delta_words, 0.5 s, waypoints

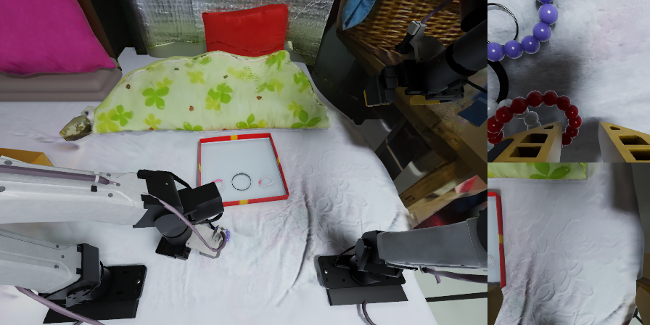R 333 247 371, -3 88 47, 100 -1 7, 94. L -132 535 147, -3 100 -2, -19 -2 -98, 24. Camera 556, 3 79 61, 100 -3 0

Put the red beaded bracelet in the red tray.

R right 0 tipaway 0 open 1 L left 3 down 12 near 1 tipnear 1 ccw 1 tipleft 1 close 3
